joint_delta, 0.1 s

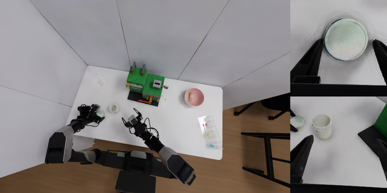R joints 57 118 -65 -34 -7 0, 320 106 159, 61 71 -35, 76 -65 1, 90. L joints 12 102 -38 6 -11 27, 290 356 14, 34 -13 -93, -31 -95 2, 78. Camera 235 -16 952, 27 4 -96, 16 -99 0

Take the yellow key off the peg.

R500500500500500500501 L498461458556507501501
